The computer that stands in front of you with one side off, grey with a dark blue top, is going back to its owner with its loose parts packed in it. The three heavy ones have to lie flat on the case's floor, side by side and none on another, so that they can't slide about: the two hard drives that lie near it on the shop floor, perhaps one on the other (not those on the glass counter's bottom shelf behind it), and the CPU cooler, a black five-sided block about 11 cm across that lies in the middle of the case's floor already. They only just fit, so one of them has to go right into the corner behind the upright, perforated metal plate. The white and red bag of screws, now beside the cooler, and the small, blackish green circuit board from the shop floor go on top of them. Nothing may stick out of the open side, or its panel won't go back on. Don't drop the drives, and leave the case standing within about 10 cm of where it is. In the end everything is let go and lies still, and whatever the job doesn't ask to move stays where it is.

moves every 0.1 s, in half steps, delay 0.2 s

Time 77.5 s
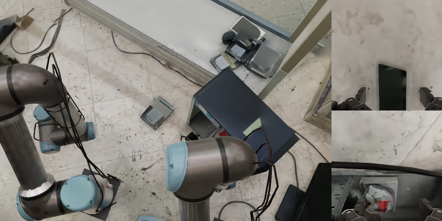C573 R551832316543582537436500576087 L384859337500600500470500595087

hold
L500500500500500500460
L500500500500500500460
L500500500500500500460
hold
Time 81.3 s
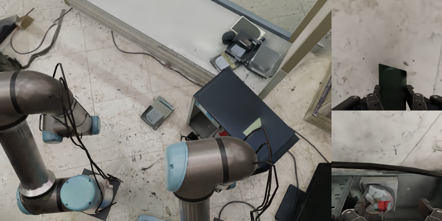C573 R551832316543582537436500576087 L397849348500600500462500592045

L699494593500472500490
L717492584500470500490
L732490571500470500490
L742488556500468500490
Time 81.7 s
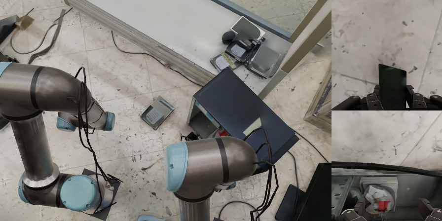C573 R551832316543582537436500576087 L419848360500600500452500588045

L747488539500468500490
L749486522500468500490
L744486507500470500490
L735486491500472500490
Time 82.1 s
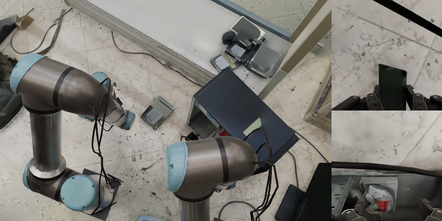C573 R551832316543582537436500576087 L447847367500600500441500580045

L721486478500474500490
L703486467500476500490
L681486463500478500490
L653488461500482500490
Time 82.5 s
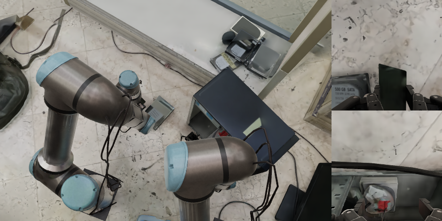C573 R551832316543582537436500576087 L475846366500600500432500573045

L623490466500486500490
L590492473500490500490
L558494483500494500490
L535496490
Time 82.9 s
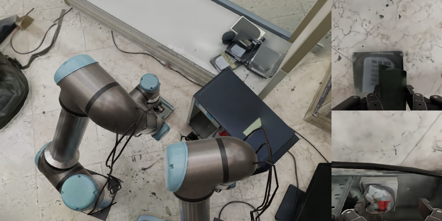C573 R551832316543582537436500576087 L492844361499600500427500568045

L517496495
L510498497
L506498498
L504498499
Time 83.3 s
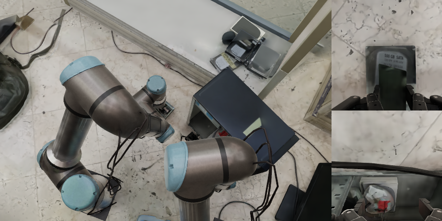C573 R551832316543582537436500576087 L496844360499600500426500567045

hold
hold
hold
hold
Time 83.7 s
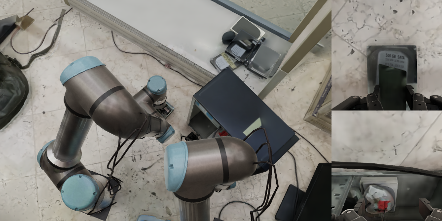C573 R551832316543582537436500576087 L497844360499600500426500567045

hold
L499518502500498500490
L495548504
L495566504500496500490
L493560504
L494544502
L494526502
L496514501
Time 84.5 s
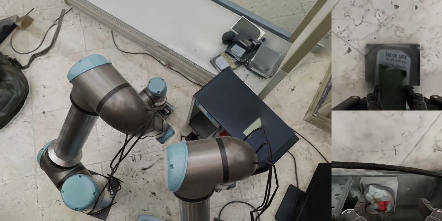C573 R551832316543582537436500576087 L497850361500600500425500566045

L496508501
L498506499
L498504499
hold
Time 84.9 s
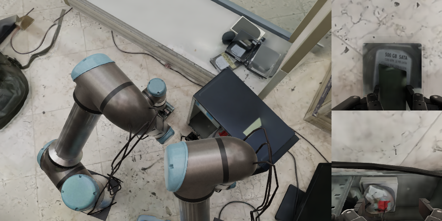C573 R551832316543582537436500576087 L496852361500600500425500566045

hold
hold
hold
L500500500500500500515
L500498500500500500515
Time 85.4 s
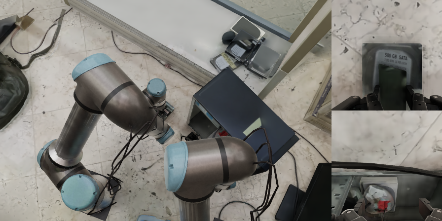C573 R551832316543582537436500576087 L496852361500600500424500565045

L500498500500500500515
L500498500500500500515
L500498500500500500515
hold
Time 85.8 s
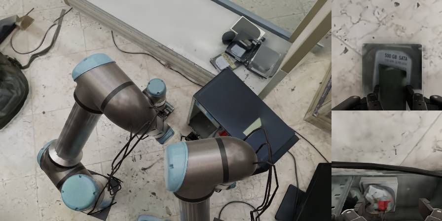C573 R551832316543582537436500576087 L496852360499600500424500565058

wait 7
L500490500
L500478500
L500474500
L500478500
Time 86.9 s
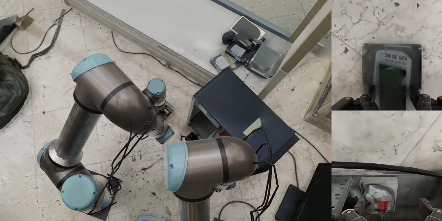C573 R551832316543582537436500576087 L496851361499600500424500565060

L500484500
L500492500
L500496500
hold
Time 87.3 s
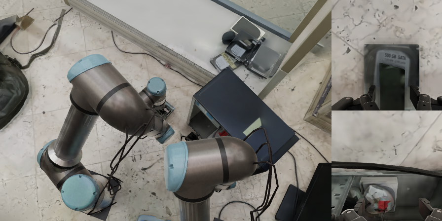C573 R551832316543582537436500576087 L496849361499600500424500565060

hold
L494502502499500496500
L486510508492502486500
L472516519485504469500
L457522530479506452500
L444518542481508435500
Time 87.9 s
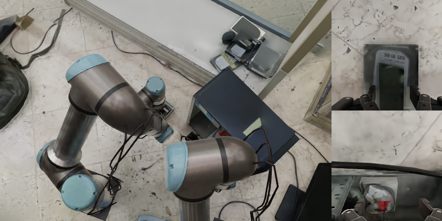C573 R551832316543582537436500576087 L495849361503600498425503566060

L432508553486508425500
L425496558495508420500
L427488557503508426500
L439484547508506441500
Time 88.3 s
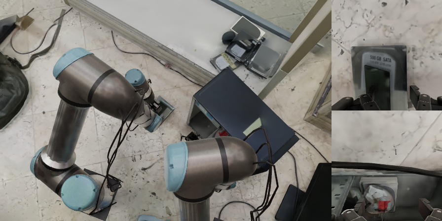C573 R551832316543582537436500576087 L488851366529595489431529566060

L457488531507504460500
L474492518505502475500
L486496510502500487500
L493500504502500493500
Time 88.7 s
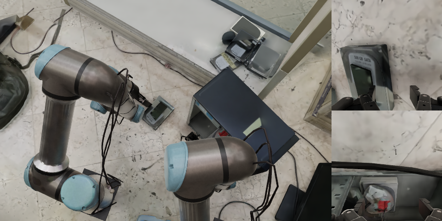C573 R551832316543582537436500576087 L481849371550586491441542569060

L497502503
hold
hold
hold
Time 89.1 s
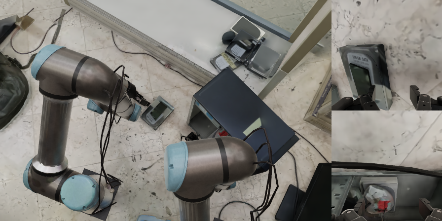C573 R551832316543582537436500576087 L481849372552585491442543569060

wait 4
R495502504502502501500
R484510509504506507500
R466520518507514517500
R446532529510524526500
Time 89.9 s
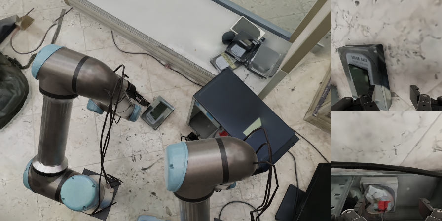C573 R550832316543582537436499577087 L480849372553585491442543569060

R427540536511534536500
R411546543511542543500
R400550544510548549500
R394548544508552550500
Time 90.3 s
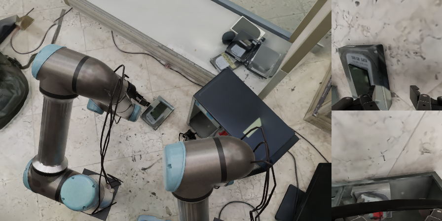C573 R544836320537585536445489583087 L481849372552585491442543569060

R393546540508552548500
R400540536505550544500
R412532528503544537500
R433524522500534529500
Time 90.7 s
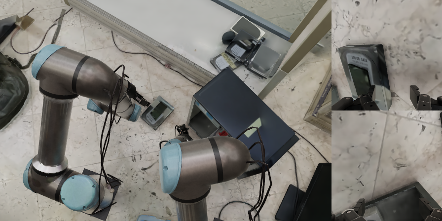C573 R531841325527591533467477592087 L481849372552585491442543569060

R456516513499522519500
R475510507499512511500
R487506504500506506500
R494504502
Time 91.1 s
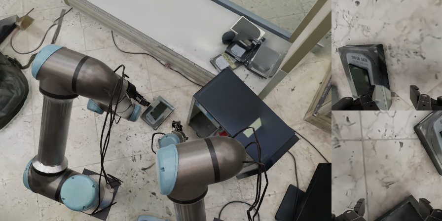C573 R524844327521593530483474595087 L481849372552585491442543569060

R496502499
hold
hold
hold
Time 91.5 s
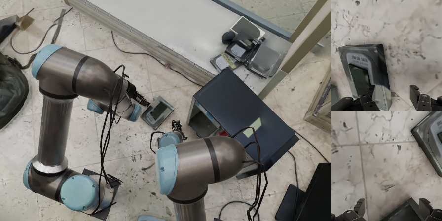C573 R523844327520594529484473595087 L481849372552585491442543569060

hold
R499500502500504500500
R495502510503512503500
R487506520505524509500
R479508533506538513500
R470510546508552519500
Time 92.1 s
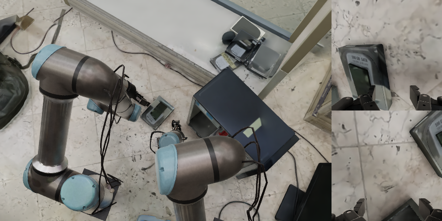C573 R522845328519594530487472595087 L481849372552585491442543569059

R462512555509564524500
R456514563510574526500
R453512566510580528500
R451512567509580529500
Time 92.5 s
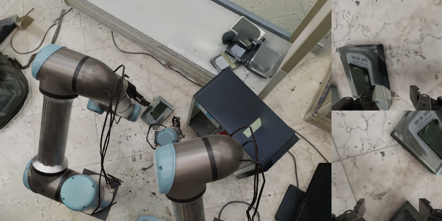C573 R519846334518594529511469594087 L481849372553585491442543569059

R452510562509578529500
R456508557507572525500
R462506547506560521500
R473504535505546515500
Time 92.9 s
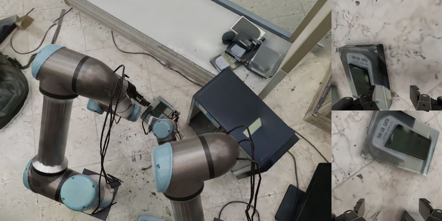C573 R513847342516595527545469584087 L481849372553585491442543569059

R482502522503530510500
R489502514502516506500
R496500507501508502500
R499500502
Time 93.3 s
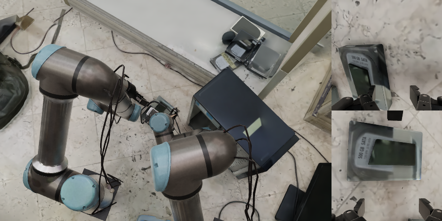C573 R510848346515595526561471573087 L481849372553585491442543569059

hold
hold
hold
hold
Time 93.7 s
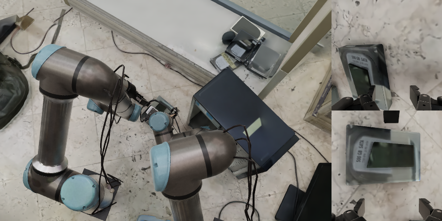C573 R509848346515595526562471573087 L481849372553585491442543569059

R499506502500500500473 L501506498498500501481
R497510503500500500473 L503510497498500501481
R495516506500500500460 L503516497498500501462
R495518506500500500460 L505520496500500500462
